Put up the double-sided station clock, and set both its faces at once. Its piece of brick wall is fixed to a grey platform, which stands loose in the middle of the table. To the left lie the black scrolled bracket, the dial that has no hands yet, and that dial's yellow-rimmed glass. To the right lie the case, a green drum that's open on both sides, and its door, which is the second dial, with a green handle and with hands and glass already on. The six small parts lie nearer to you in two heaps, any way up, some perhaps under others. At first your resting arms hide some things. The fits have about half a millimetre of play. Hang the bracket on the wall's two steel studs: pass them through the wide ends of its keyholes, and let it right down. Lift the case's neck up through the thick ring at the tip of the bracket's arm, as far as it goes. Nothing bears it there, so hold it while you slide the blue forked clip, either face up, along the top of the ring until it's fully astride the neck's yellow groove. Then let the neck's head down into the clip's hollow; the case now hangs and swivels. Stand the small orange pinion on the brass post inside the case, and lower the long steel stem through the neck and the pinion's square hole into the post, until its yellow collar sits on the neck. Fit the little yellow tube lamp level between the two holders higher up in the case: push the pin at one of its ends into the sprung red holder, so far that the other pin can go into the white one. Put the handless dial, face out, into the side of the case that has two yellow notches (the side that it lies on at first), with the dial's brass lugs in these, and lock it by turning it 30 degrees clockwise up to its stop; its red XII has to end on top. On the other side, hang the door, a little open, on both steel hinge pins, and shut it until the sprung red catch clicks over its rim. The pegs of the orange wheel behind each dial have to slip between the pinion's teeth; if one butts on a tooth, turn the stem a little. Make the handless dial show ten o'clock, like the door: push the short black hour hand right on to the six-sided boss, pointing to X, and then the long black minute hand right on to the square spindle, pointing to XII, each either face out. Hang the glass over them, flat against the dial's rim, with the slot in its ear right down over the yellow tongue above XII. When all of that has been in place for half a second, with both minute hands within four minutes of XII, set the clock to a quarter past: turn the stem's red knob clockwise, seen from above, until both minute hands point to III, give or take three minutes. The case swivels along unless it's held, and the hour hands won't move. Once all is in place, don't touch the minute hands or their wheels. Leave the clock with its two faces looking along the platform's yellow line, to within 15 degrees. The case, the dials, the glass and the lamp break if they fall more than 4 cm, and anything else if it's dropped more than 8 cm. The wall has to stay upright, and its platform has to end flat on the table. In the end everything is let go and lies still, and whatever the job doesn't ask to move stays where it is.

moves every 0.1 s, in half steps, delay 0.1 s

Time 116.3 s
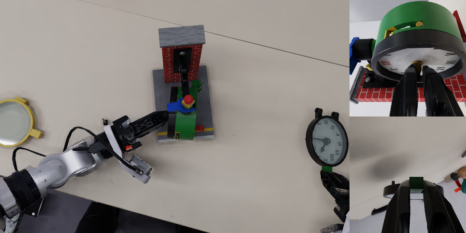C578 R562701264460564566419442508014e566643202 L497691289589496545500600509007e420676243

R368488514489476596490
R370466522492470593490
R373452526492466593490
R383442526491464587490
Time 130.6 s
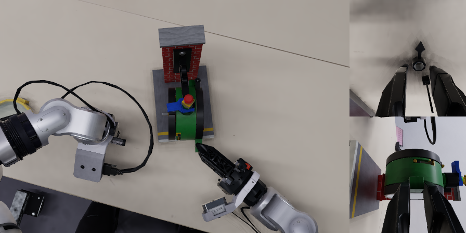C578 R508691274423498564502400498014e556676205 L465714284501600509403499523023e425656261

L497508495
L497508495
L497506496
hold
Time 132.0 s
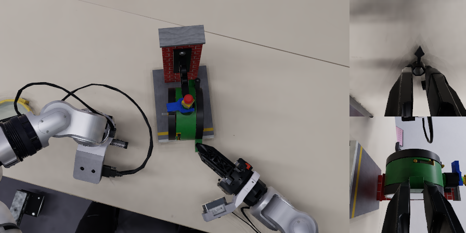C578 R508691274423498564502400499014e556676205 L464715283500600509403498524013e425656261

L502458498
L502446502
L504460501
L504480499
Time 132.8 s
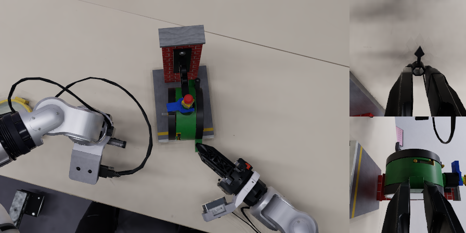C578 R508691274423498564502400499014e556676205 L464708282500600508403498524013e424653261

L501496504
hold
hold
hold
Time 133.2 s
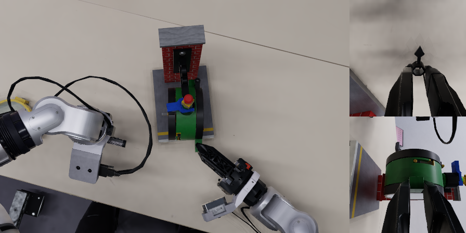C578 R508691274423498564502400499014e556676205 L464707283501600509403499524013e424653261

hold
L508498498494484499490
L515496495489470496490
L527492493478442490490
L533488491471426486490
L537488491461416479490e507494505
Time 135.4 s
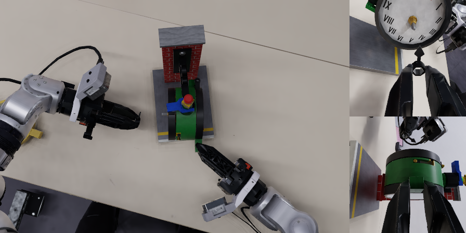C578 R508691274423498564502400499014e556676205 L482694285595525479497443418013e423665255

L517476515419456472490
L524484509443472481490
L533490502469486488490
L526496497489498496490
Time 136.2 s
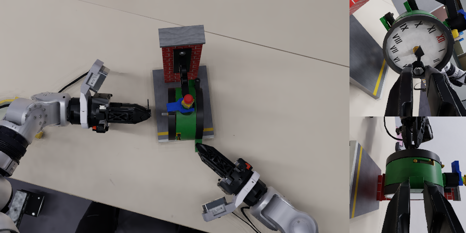C578 R508691274423498564502400499014e556676205 L487691288600505497503414449013e424669254

L504498497
L501500496
L502500498
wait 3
L506500499
L512500500
L513500502
L513500502
L515500501
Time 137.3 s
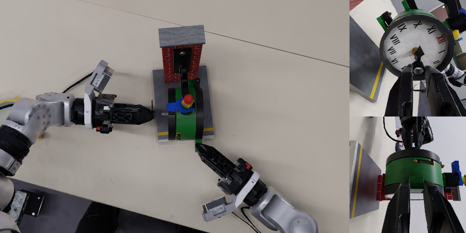C578 R508691274423498564502400499014e556676205 L489691287600505496502414449013e425669254

L513500502
L506500501
hold
hold
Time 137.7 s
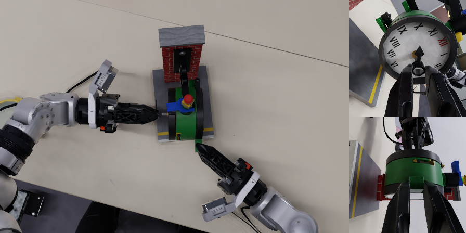C578 R508691274423498564502400499014e556676205 L491691288600505496502414449013e425669254

hold
L506500501
L510500500
L513500502
L513498502
L513498502
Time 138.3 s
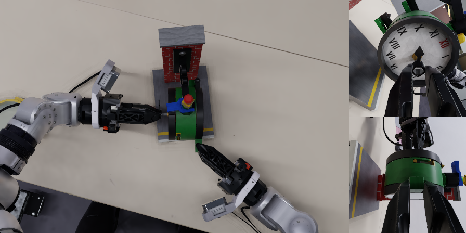C578 R508691274423498564502400499014e556676205 L492691288600505496502414449013e426670255

L511500502500500502490
L508500500
L504500499
hold
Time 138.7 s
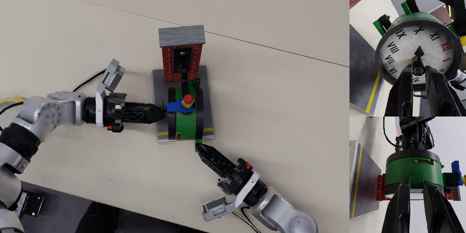C578 R508691274423498564502400499014e556676205 L494691288600506496503414449013e427670255

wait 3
L504500501
L510500500
L515500501
L513500502
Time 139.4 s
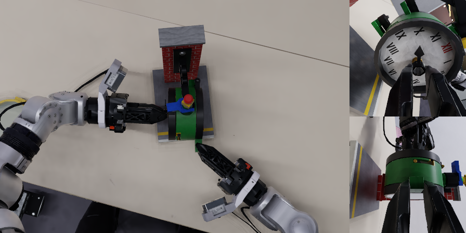C578 R508691274423498564502400499014e556676205 L495691288600506496503414449013e427670255

L515498501
L513500502
L511498502
L504498501
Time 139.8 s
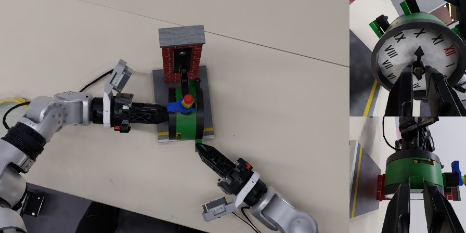C578 R508691274423498564502400498014e556676205 L497691288600506496503414449013e429671256

L504498501
L504498501
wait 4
L502498500502500500518
L502498500502500500518
L502498500500500498515
hold
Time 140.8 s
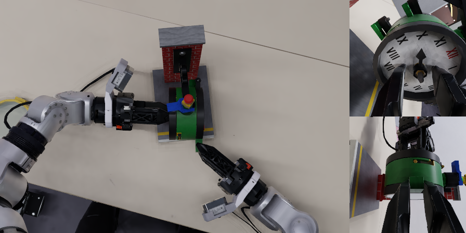C578 R508691274423498564501400498014e556676205 L498691288600507497504414449029e429671256

hold
hold
hold
L489500498
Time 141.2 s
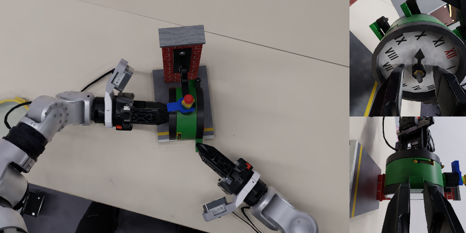C578 R508691274423498564501400498014e556676205 L498691288600506496503414449030e429671256

L482500500
L463502499502500502500
L447508502503498505500
L427510502526502519491
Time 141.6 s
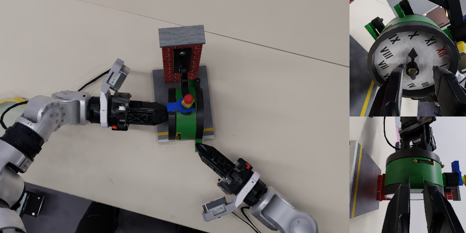C578 R508691274423498564502400499014e556676205 L494690288600504495501414448030e426669255

L414508501549506529491
L406518499567510540494
L408528498571512541500
L410542500576514542500
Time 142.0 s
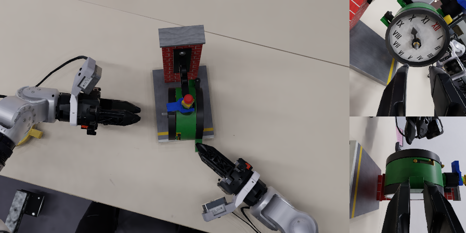C578 R508691274423498564502400499014e556676205 L479691287597524494511437423022e418664251

L407552503576512542500
L405566505578512541500
L404574507578512543500
L418568508566510536500
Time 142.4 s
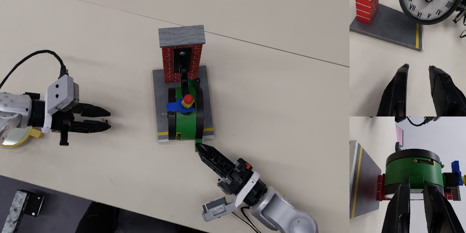C578 R508691274423498564502400499014e556676205 L465702286589546502513478403022e412661245

L431560510553508530500
L455536509532504518500
L473522506515500513500
L480510502504496507500
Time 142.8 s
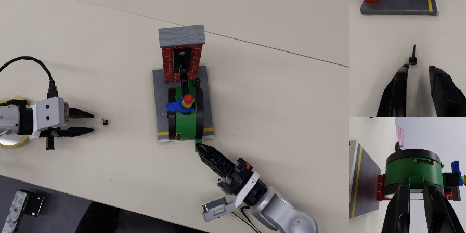C578 R508691274423498564502400499014e556676205 L458708287584554509509502400022e411663242

L482510502501496506500
L482508502499496506500
L482508504501496506500
L488508500499496506500
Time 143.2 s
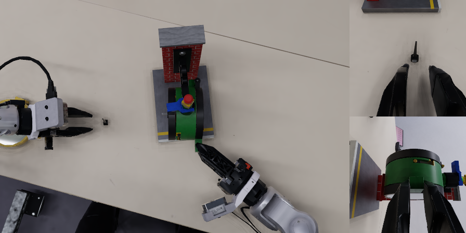C578 R508691274423498564502400499014e556676205 L457708287583554509510502401022e411663242

L490506500
L496502501
hold
hold
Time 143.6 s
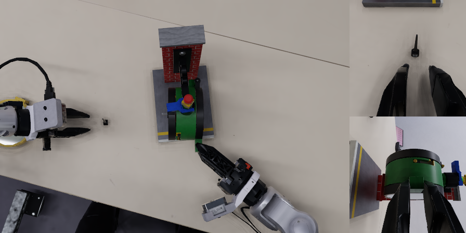C578 R508691274423498564502400499014e556676205 L456709287582556511511502401022e411662242

hold
hold
L513506504498506500500
L521514504496510503500
L523520503496512503500
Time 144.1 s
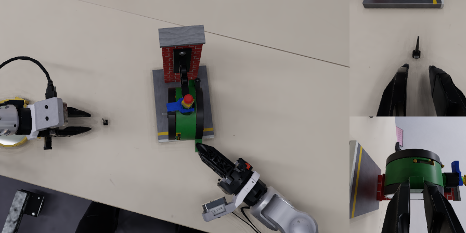C578 R508691274423498564502400499014e556676205 L457709288582556510510503401022e411663243

L518522498495508503500
L516518499496506503500
L512512498
L512512498
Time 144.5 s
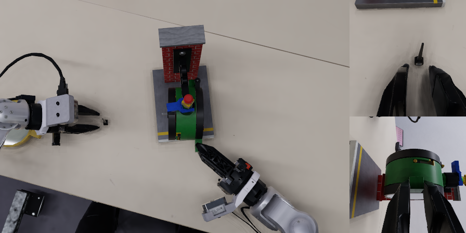C578 R508691274423498564502400499014e556676205 L460712289582557505506501400022e414665245

L514512497
L516512499
L516512499
L512508500
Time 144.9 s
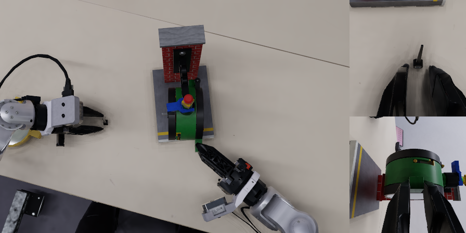C578 R508691274423498564502400499014e556676205 L462714289582558505505501400022e415666246

L508504498
L506502499
L506502499
L506500499
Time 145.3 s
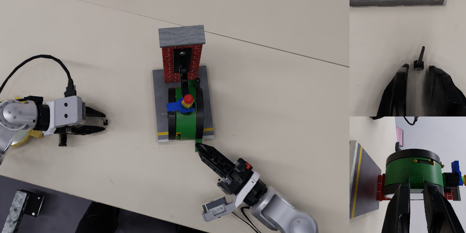C578 R508691274423498564502400499014e556676205 L463714289581558505505501400022e415667246

L506500499
hold
hold
hold
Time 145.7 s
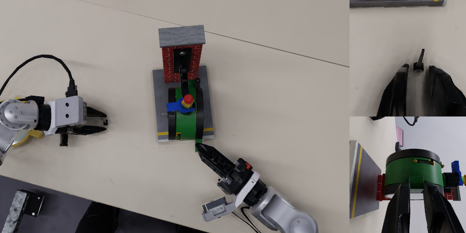C578 R508691274423498564502400499014e556676205 L463714289582558504505501400022e416667246

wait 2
L500500500500500500478
L500500500500500500478
L500500500500500500490
L500500500500500500490
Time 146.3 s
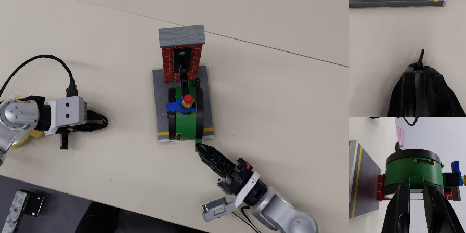C578 R508691274423498564502400499014e556676205 L463714289582558504505501400010e415667246

L500500500500500500490
L498488500
L498478500
L500460498
L502446502
L502458502
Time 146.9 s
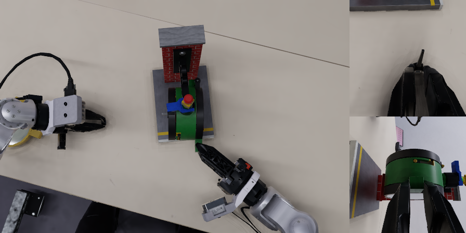C578 R508691274423498564502400499014e556676205 L462710288581559503504500400010e414664246

L505478503
L503492504
L499494504
L499494504
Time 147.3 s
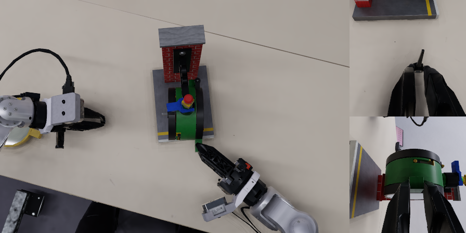C578 R508691274423498564502400499014e556676205 L463708288581558503504500400010e413662246

L499494504
L498496502
hold
hold
hold
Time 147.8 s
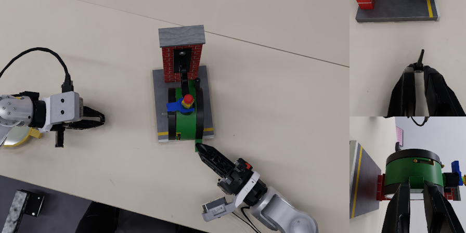C578 R508691274423498564502400499014e556676205 L463707289582558504504501400010e413662246

hold
L534474497500502500490
L569446496500506500490
L595428495498508500490
L598430490496508503490
L573456489496504503490
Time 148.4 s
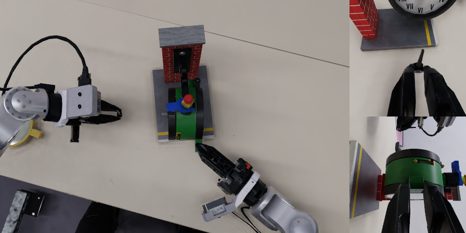C578 R508691274423498564502400499014e556676205 L477695290582557502501503400010e414659249

L549480488
L527496494
L524494497
L520494500
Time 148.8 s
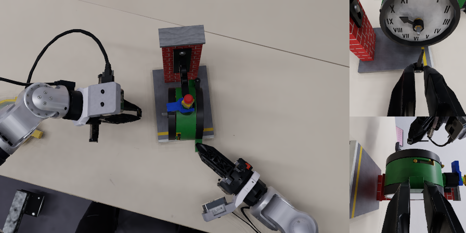C578 R508691274423498564502400499014e556676205 L483692288582558501501501400010e416658252

L520494498
L520494498
L520494498
L514496499
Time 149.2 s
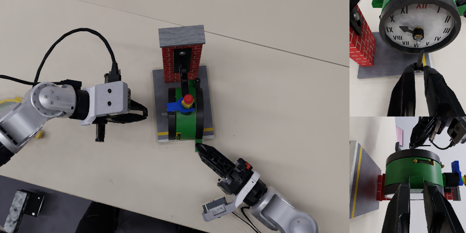C578 R508691274423498564502400499014e556676205 L485691288581558501501501400010e417658254

L510498498
L506498499
L506498499
L506498499
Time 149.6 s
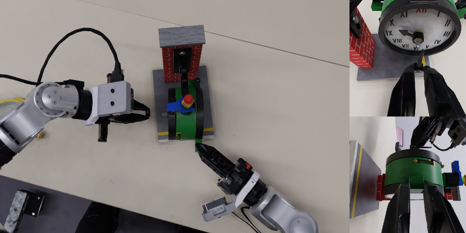C578 R508691274423498564502400499014e556676205 L486691288581558501501501400010e418658254

L506498499
hold
hold
hold
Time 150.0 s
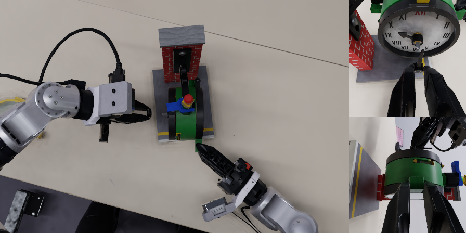C578 R508691274423498564502400499014e556676205 L487691288582558501500501400010e418658255

hold
L506500501
L513500502498502502490
L515502501
L513504502
L510506500
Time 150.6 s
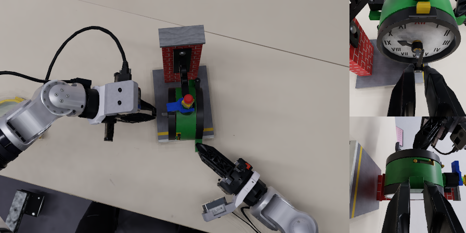C578 R508691274423498564502400499014e556676205 L489691288581558499499500400010e420658256

L513502502
L507502503
hold
hold
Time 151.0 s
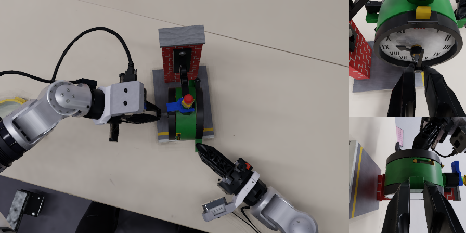C578 R508691274423498564502400499014e556676205 L491691288581558499499500400010e421659257

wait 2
L504500501
L508500500
L512500500
L512502500
L508500500
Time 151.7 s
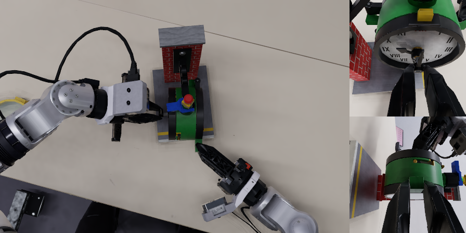C578 R508691274423498564502400499014e556676205 L493691288581559499499500400010e422659257

hold
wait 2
L504500501
L506500501
L506500501
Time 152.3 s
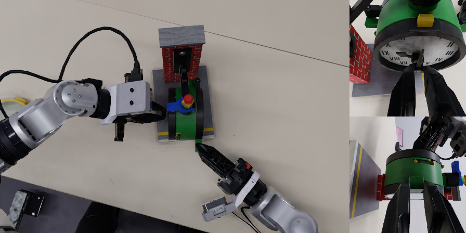C578 R508691274423498564502400499014e556676205 L494691288581559499499500400010e422659258

L506500501
L504500499
hold
hold
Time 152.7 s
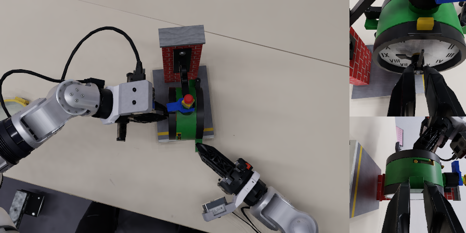C578 R508691274423498564501400498014e556676205 L494691288581559500499500400010e423660258

hold
L504500499
L506500499
L506500499
L504500499
L504500499
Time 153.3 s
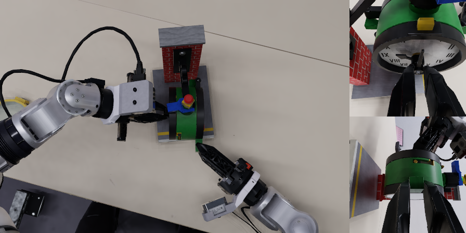C578 R508691274423498564501400498014e556676205 L494691288581559500500500400010e423660258

L504500497
L504500497
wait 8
L502500498
L500500498
L500500498500500498516
L500500498500500498516
L500500498500500498513
L494502501
L494500501
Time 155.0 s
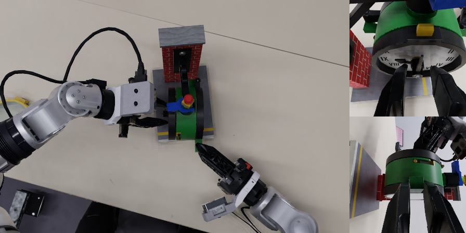C578 R508691274423498564502400499014e556676205 L495691288581558500499500400025e423660258

L496500503
hold
L488500502
L480500500
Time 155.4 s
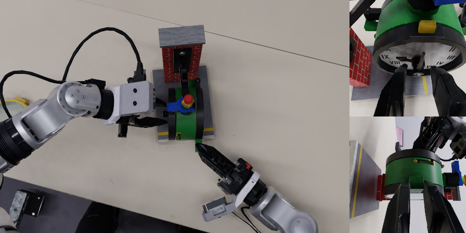C578 R508691274423498564502400499014e556676205 L494692288581558500500500400025e423660258

L459500500500500502500
L449498498503502504500
L413510493510508529505
L387522486517516554505
